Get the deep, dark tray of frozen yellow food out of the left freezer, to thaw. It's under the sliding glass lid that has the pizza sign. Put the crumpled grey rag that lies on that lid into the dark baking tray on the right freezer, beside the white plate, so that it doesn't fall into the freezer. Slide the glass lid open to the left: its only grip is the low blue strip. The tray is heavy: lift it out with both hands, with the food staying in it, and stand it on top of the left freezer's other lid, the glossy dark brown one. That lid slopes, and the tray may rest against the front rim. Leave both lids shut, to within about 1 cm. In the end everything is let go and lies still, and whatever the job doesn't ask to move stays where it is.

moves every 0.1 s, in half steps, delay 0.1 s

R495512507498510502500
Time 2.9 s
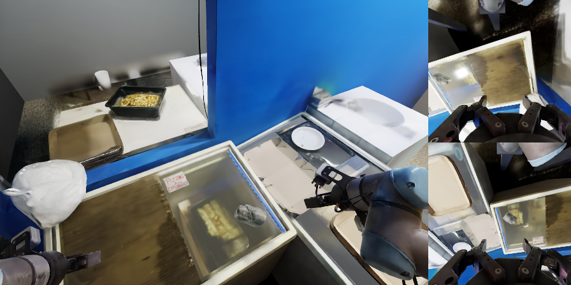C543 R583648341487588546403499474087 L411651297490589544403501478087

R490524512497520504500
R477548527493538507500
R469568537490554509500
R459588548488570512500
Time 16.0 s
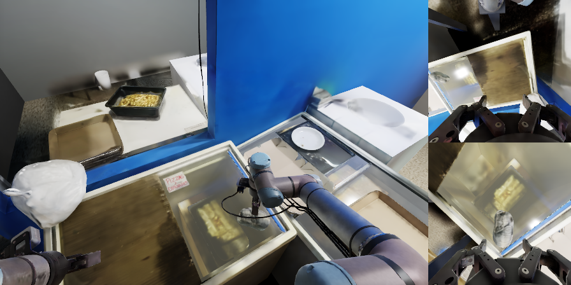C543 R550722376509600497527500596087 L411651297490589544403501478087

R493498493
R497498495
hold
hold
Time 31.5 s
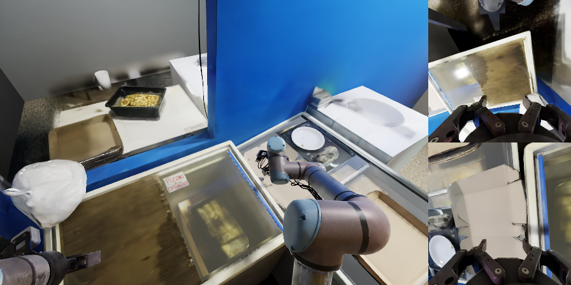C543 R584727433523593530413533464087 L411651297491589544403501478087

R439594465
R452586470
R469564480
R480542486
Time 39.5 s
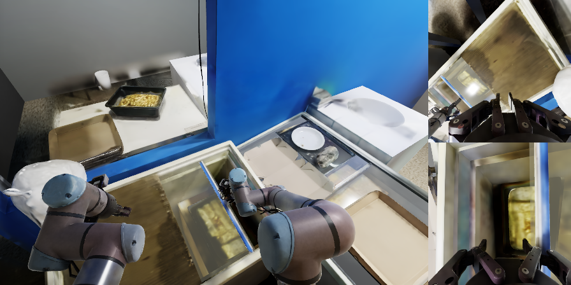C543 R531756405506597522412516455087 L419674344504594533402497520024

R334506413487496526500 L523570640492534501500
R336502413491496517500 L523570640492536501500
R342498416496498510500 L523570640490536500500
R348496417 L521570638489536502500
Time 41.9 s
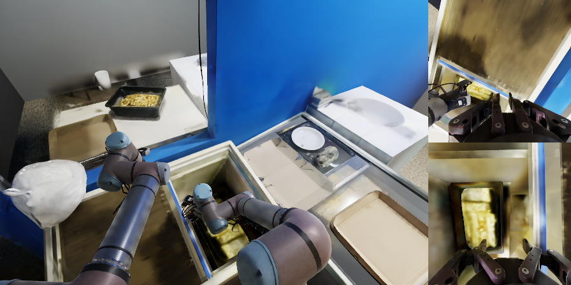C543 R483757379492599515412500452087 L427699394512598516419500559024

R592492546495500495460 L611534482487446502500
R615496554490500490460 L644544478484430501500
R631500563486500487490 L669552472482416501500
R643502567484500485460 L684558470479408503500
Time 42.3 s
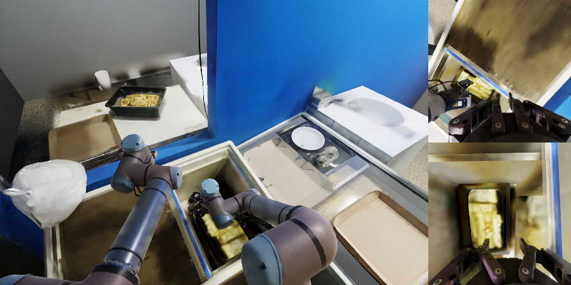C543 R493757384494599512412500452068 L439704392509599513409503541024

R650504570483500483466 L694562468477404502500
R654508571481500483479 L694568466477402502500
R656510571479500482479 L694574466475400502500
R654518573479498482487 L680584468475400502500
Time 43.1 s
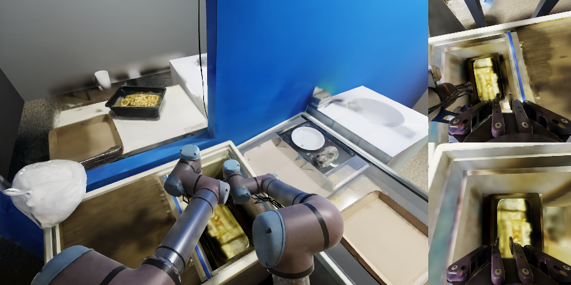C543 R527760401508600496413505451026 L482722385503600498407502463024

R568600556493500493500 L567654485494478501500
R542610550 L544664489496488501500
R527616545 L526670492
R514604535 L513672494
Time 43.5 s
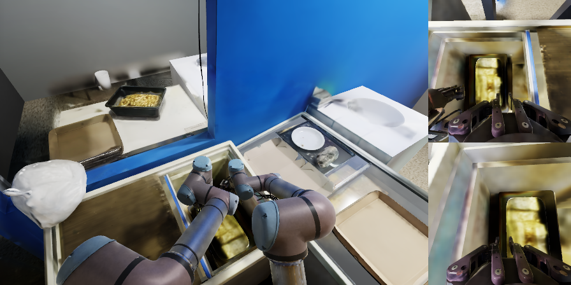C543 R536771408511599493413506451026 L491740383503600495413500451024

R509590528 L505674495
R507564519 L501674494
R504540513 L499674496
R505524507 L495662493
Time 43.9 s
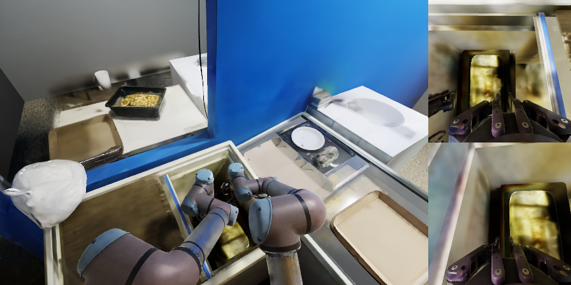C543 R537782412511599492413506451026 L492761383502600495413500451024

R503512505 L493648493
R504506503 L484626487
R504504501 L476608484
R504502501 L469592480
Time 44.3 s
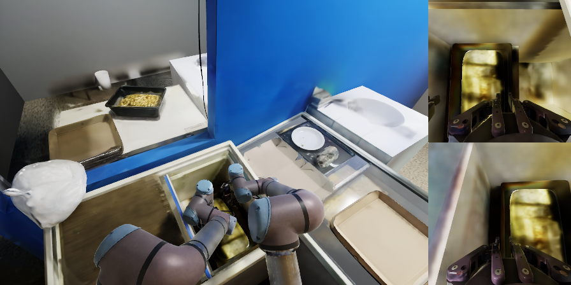C543 R537784412511599492413506451026 L491779382502600495413500451024

L465584478
L465574478
L464572476
L474548483
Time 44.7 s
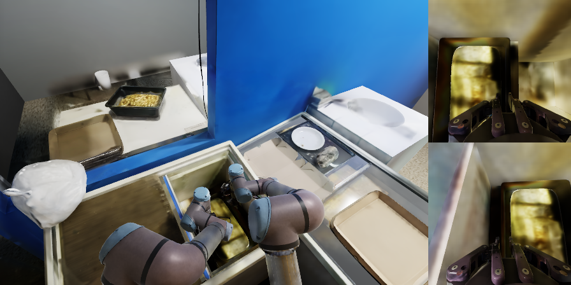C543 R537784413512599493413507451026 L488789380503600495413500451024

L484532489
L491518494
L494510497
L496506497
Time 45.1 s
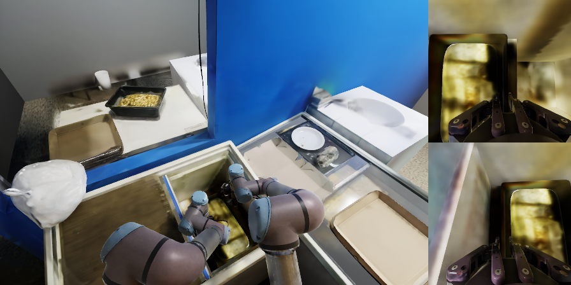C543 R537784413512599493413507451026 L485794378503600495413500451024

hold
hold
hold
hold
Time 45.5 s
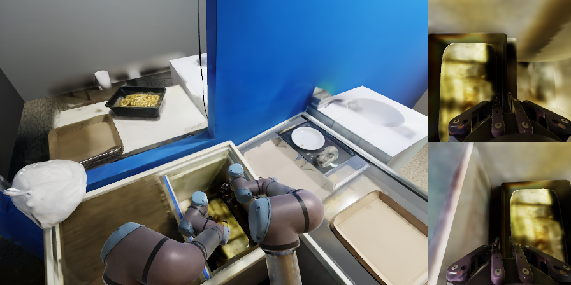C543 R537784412512599492413506451026 L485794378502600495413500451024

hold
R502518498 L498508498
R503538496 L494518497
R505562495 L493530495
R507582493 L491538492
R509586493 L493544493
R509586493 L497548495
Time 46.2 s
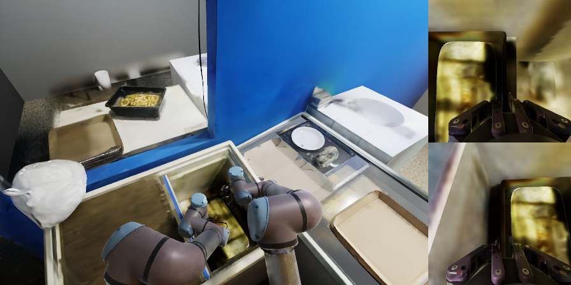C543 R538790412512599493413507451026 L484797377502600495413500451024

R509578493 L499550496
R507570493 L500550498
R507562493 L502548500
R507558493 L502546500
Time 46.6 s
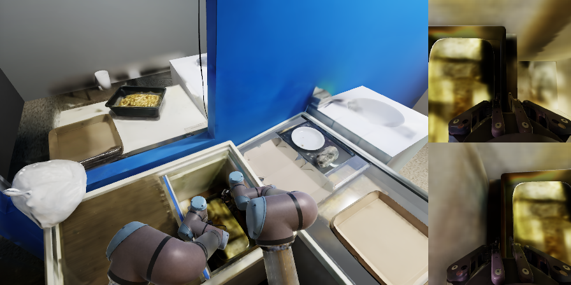C543 R538799411512599493413506451026 L484803377502600495413499451024

R507554495 L502536500
R507552495 L502524500
R505540497 L502514500
R504528499 L504506501
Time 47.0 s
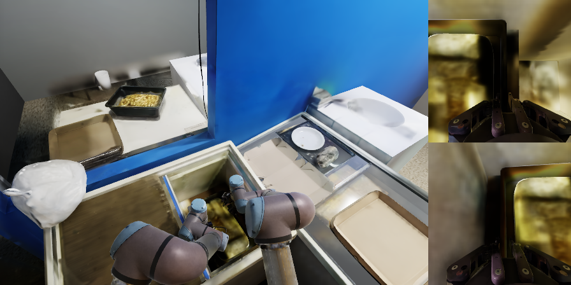C543 R539805410512599492413506451026 L484808376502600495413499451024

R504516501 L504502501
R502510500
R502506500
hold
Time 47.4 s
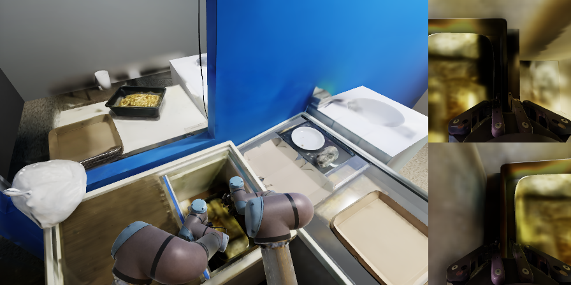C543 R539808410512599492413506451026 L484809377502600495413500451024

hold
hold
hold
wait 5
R500496502500500500474 L498500502500500500476
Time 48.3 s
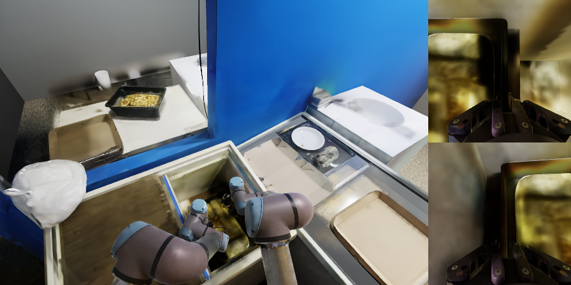C543 R540809410512599492413506451026 L484809377502600495413500451024

R500498502500500500474 L500500502500500500476
R500498500500500500474 L500500502500500500476
hold
R500500502500500500485 L498500500502500500488
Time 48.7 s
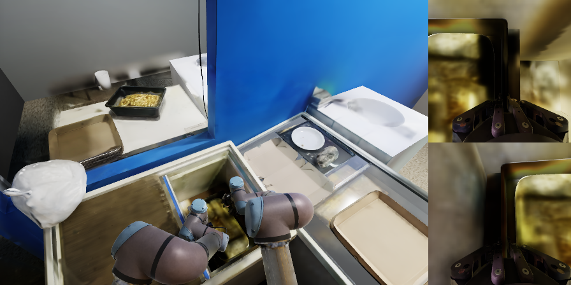C543 R539808410512599492413506451014 L484808377503600495413500451012

R502500502500500500486 L498500500502500500488
R502500502500500500486 L498500500502500500488
R502500502500500500486
hold
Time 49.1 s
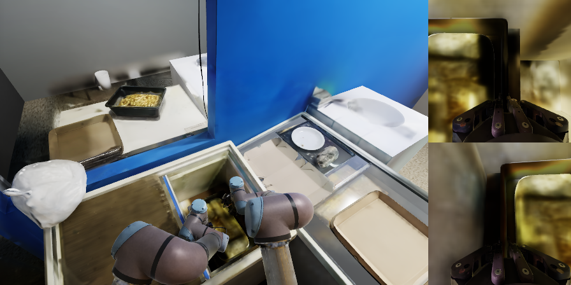C543 R539808410511599492413506451014 L484808377503600495413500451012

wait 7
R502486500 L500484500
R502470502 L500470500
R502456502 L502454500
R502442502 L502442502
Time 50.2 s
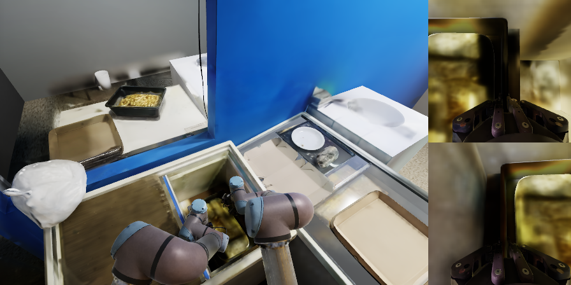C543 R539807410511599492413506451014 L484807377502600496413500451012

R504442503 L502440500
R504442503 L502442500
R502456500 L502456500
R502470500 L502470500
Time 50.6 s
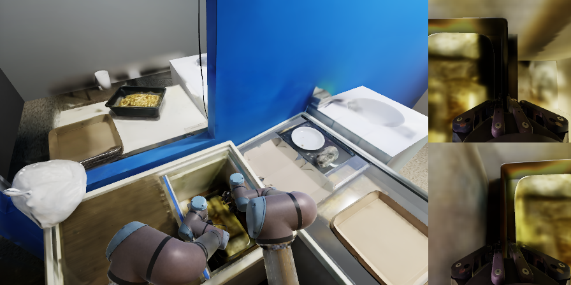C543 R539801411511599492413506451014 L484801377502600496413500451012

R502482500 L500482498
R502490500 L500490498
R502494500 L500494498
hold
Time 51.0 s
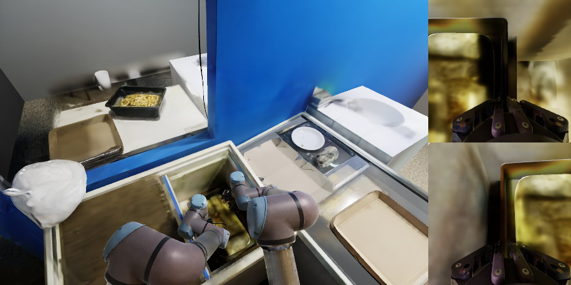C543 R539798411511599492413506451014 L484798377502600496413500451012

hold
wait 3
R504480503503500496490 L504488503501500496490
R507458505505500495490 L505474505503500492490
R511434508506500491490 L509462508504500490490
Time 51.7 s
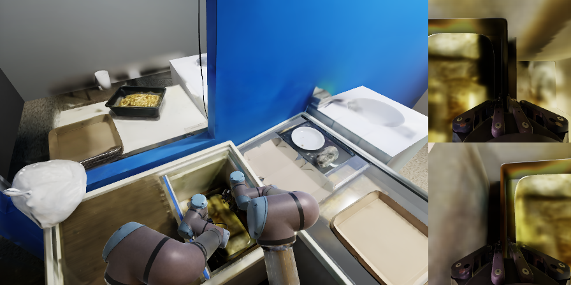C543 R540797411512599492413506451014 L485797377503600496413500451012

R512418510508500489490 L510452510506500487490
R516410513508500487490 L516446513506500487490
R520404514509500485490 L522442516506500487490
R526402517509500485490 L527440519508500487490
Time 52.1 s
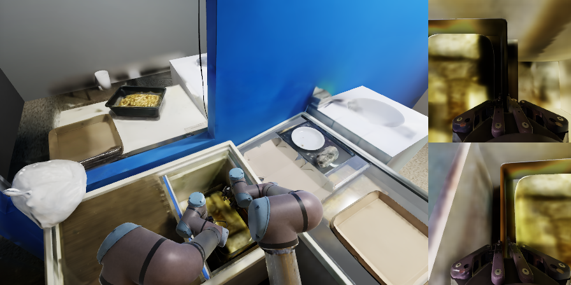C543 R541788412516599495414511451014 L486792378507600498413505451012

R500500500500500500490 L500500500500500500490
R500500500500500500490 L500500500
R491528494 L492512497
R491526494 L489520494
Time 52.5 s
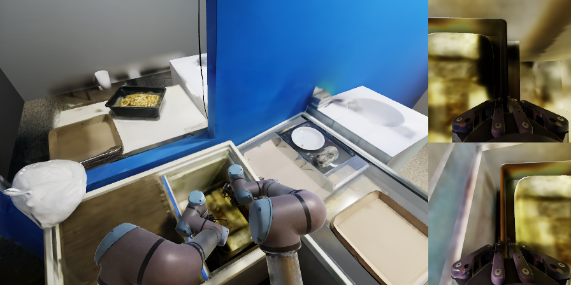C543 R542782413518598497414514451013 L487789379509600499413507451013

R494518497 L490520496
R494514497 L492518497
R496510497 L494514497
R498508498 L496512497
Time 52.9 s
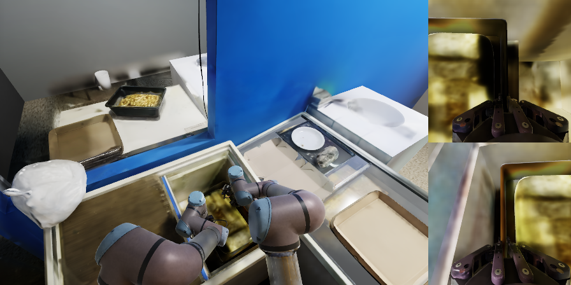C543 R541784412518598496414514451013 L486790378508600498413506451012

R498506500 L496510497
R498504500 L498510500
L498508500
L498504500
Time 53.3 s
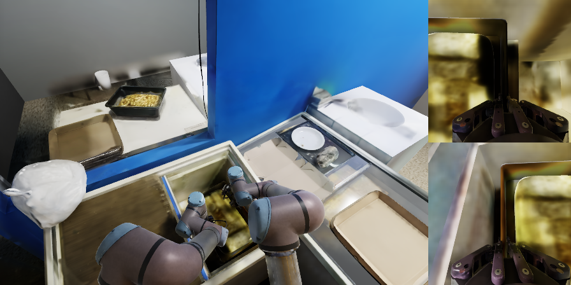C543 R541785412518598496414513451013 L486791378508600498413506451013

hold
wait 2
R509498506 L507498505
R514498511 L513496508
R520494514 L520492512
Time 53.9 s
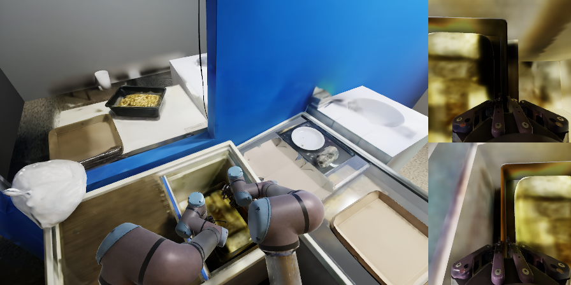C543 R541785412518598496414513451013 L486792378508600498413506451013

R526492517 L524488514
R524482514 L524480512
R522476514 L520472512
R520466512 L518466511
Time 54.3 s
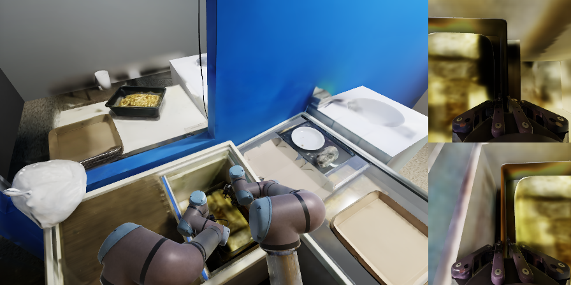C543 R543785413518598496414513451013 L488791379508600498413505451013

R522458514 L520458512
R500500500500500500490 L500500500500500500490
R500500500 L500500500
R498512500 L498514498
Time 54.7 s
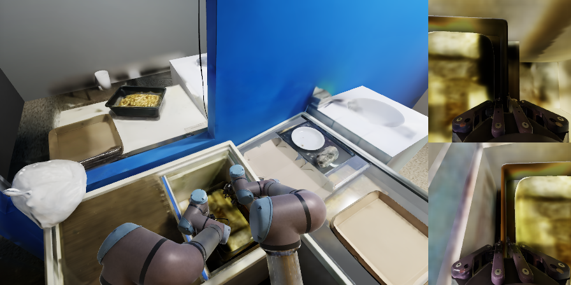C543 R543783413518598495414513450013 L488789379506600497413504450013

R498514498 L498514498
R498512498 L498512498
R500508498 L500506498
R500504498
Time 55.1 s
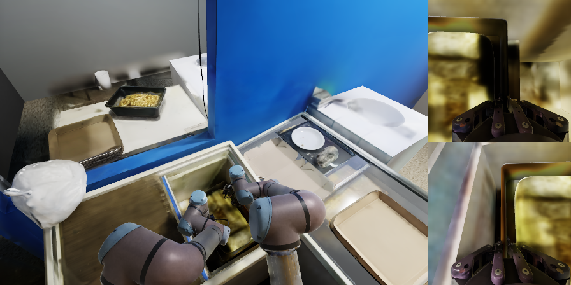C543 R543785413517598495414513450013 L488791379507600497413504451013

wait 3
L500500500497500504490
R500500500500500498490 L500500500497500506490
R500500500501500496490 L500500500495500507490
R500500500503500494490 L500498500494500509490
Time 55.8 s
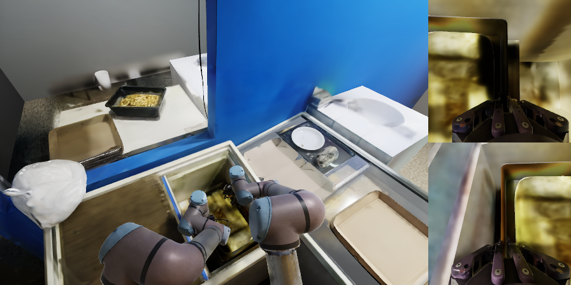C543 R542785413517598495414513450013 L487791379506600496413503451013

R502498500503500494490 L500496500494500509490
R502496500503500494490 L502494500494500509490
R502492500 L502490500497500506490
R502488500 L502486500
